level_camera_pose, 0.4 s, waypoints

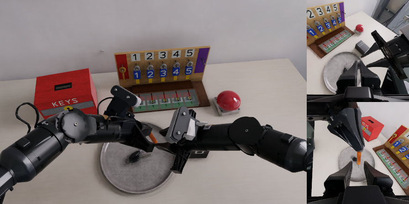R 25 508 266, -73 62 29, 31 -8 95, 32. L -19 475 278, 61 69 39, 70 -23 -68, 6. Camera 698, 0 79 61, 100 0 0
R506627317427562529531492595032 L495619319561569539570477432006

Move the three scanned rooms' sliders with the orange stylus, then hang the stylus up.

R500630319426561529531491595032 L495619319561569539570477432000
